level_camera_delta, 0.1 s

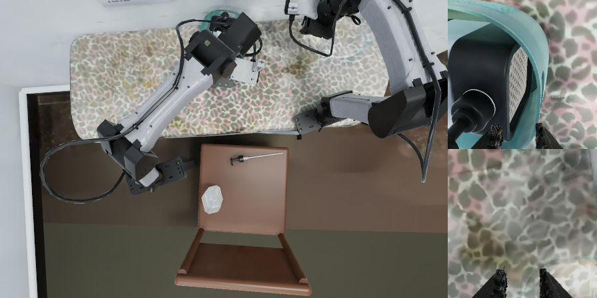R 184 670 332, -27 96 10, 18 -5 98, 21. L -42 678 228, -2 97 26, -17 25 -95, 20. Camera 849, -6 100 0, 100 6 0

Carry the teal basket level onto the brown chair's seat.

R498493491498498503499 L486501501499498506499
